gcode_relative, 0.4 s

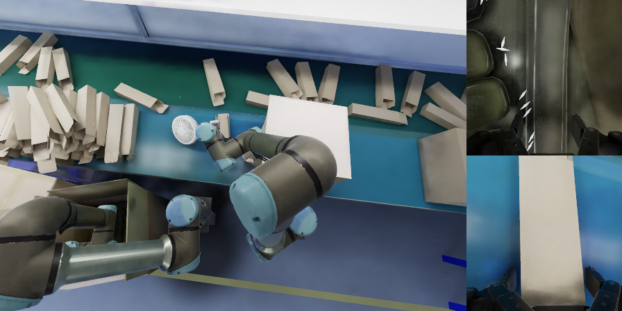R 359 107 28, 27 -16 -95, 11 -97 19, 82. L -256 675 -177, -26 3 -97, -96 7 26, 60. Camera -40 34 972, 34 2 -94, 7 -100 1

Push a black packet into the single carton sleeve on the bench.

T1 G91 G1 X-0.4 Y0.0 Z0.6 A0.1 B0.3 C0.0 S68.0
T2 G91 G1 X0.2 Y0.3 Z2.6 A0.0 B0.0 C0.0 S19.4
